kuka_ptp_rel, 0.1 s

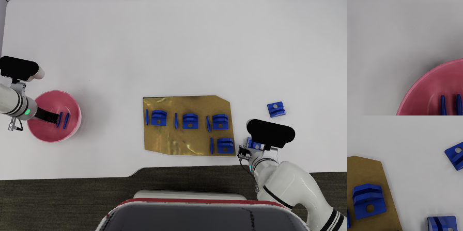R joints -1 118 -140 -92 -8 71 68, 218 -168 36, 30 -7 -95, -21 -98 1, 39. L joints -37 -81 147 43 -89 -49 10, 301 403 49, 0 0 -100, -20 -98 0, 17. Camera 143 7 861, 21 5 -98, 1 -100 -5

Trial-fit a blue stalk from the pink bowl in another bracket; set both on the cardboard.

R: PTP_REL {A1 1.56, A2 -0.80, A3 -1.27, A4 0.95, A5 1.02, A6 -0.36, A7 2.44}
R: GRIP(39.1)
L: PTP_REL {A1 -0.11, A2 -0.88, A3 -0.29, A4 -1.59, A5 -0.20, A6 0.12, A7 0.87}
L: GRIP(16.5)
